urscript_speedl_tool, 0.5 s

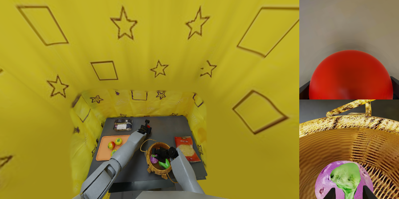R 54 880 174, -60 80 8, 15 1 99, 25. L -24 944 454, 21 77 60, 94 0 -33, 68. Base. Camera 985, 0 73 69, 100 0 0

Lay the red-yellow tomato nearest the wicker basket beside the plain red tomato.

speedl(in_tool([0.001, -0.001, 0.005, 0.01, 0.00, -0.02]), a=5) # right
rq_move(129) # right
speedl(in_tool([0.004, 0.008, 0.002, 0.00, 0.01, 0.01]), a=5) # left
rq_move(7) # left
set_base([0.000, 0.000, 0.000])
